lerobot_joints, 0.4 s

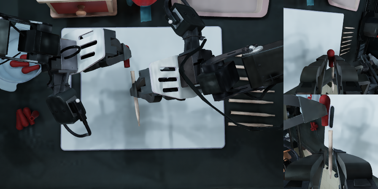R joints 12 -2 30 -18 17 112, -85 -11 150, -8 69 -72, 7 -72 -69, 5. L joints -5 -4 33 8 17 77, -21 16 152, -3 -69 -72, 5 -72 69, 9. Camera -129 -5 714, 7 -2 -100, -2 -100 2
{"right_j1.pos": 12.5, "right_j2.pos": -2.2, "right_j3.pos": 30.1, "right_j4.pos": -18.0, "right_j5.pos": 17.4, "right_j6.pos": 112.0, "right_grip.pos": 8, "left_j1.pos": -4.6, "left_j2.pos": -4.1, "left_j3.pos": 32.9, "left_j4.pos": 7.9, "left_j5.pos": 16.7, "left_j6.pos": 76.7, "left_grip.pos": 15}

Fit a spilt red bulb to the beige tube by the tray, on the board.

{"right_j1.pos": 12.5, "right_j2.pos": -2.7, "right_j3.pos": 29.5, "right_j4.pos": -18.0, "right_j5.pos": 17.3, "right_j6.pos": 110.9, "right_grip.pos": 0, "left_j1.pos": -4.2, "left_j2.pos": -3.8, "left_j3.pos": 32.0, "left_j4.pos": 8.1, "left_j5.pos": 16.4, "left_j6.pos": 76.6, "left_grip.pos": 0}
